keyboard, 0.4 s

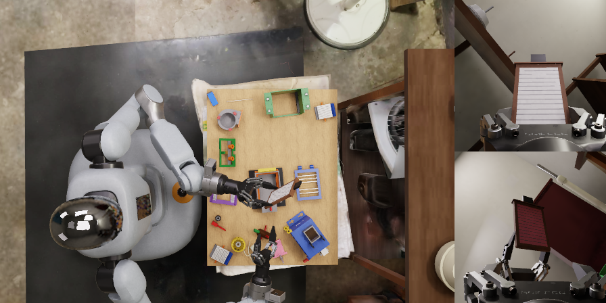R 174 1665 -254, 7 -25 96, 57 81 17, 97. L 194 1617 -135, 93 -32 -20, -37 -72 -59, 80. Camera 1992, 2 100 1, 100 -2 0

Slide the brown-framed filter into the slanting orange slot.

R> d26 r33 w33 i11 q7 j3 x1 L> a8 r17 s10 k3 l3 x41
